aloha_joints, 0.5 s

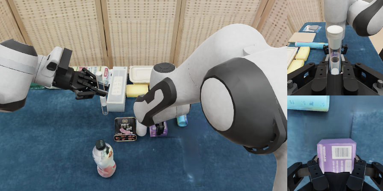R joints 19 27 4 -126 -4 153 62, 508 -36 40, 0 0 -100, -99 -15 0, 59. L joints -1 -1 15 -137 -65 107 88, 480 169 276, 13 -86 -49, -99 -15 0, 20. Camera -9 -3 799, 67 4 -74, 8 -100 2
[-0.012, -0.025, 0.261, -2.397, -1.129, 1.865, 1.541, 0.24, 0.326, 0.467, 0.068, -2.202, -0.061, 2.662, 1.077, 0.69]

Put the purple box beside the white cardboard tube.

[-0.012, -0.025, 0.261, -2.397, -1.129, 1.865, 1.541, 0.00, 0.334, 0.492, 0.064, -2.193, -0.063, 2.685, 1.092, 1.00]
